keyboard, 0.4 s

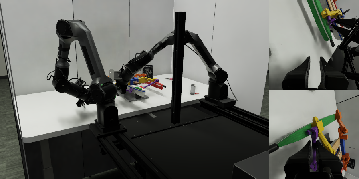R -97 366 1235, -43 65 62, -8 -71 70, 8. L -183 393 1103, 64 54 55, 68 -73 -7, 19. Camera 453, 0 29 96, 100 1 0

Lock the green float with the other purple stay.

R> a2 f3 i2 l3 x8
